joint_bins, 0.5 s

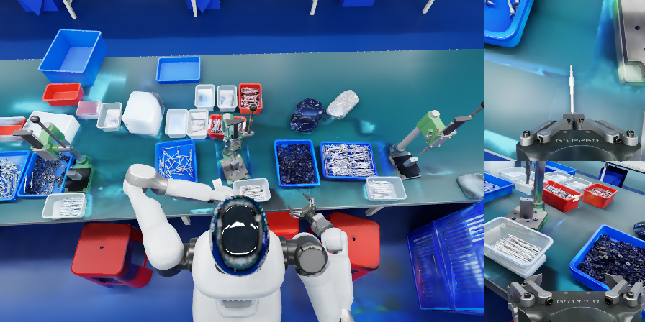R joints -123 68 63 134 10 -14 -37, 307 -286 156, 79 34 -51, 49 -85 20, 90. L joints -6 -58 85 -113 -139 -28 -74, 378 93 11, 36 13 -93, 33 -94 0, 2. Camera -143 11 1407, 47 -3 -88, -3 -100 2

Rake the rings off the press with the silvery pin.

139 105 99 123 87 171 131 189 115 134 136 112 133 133 131 0
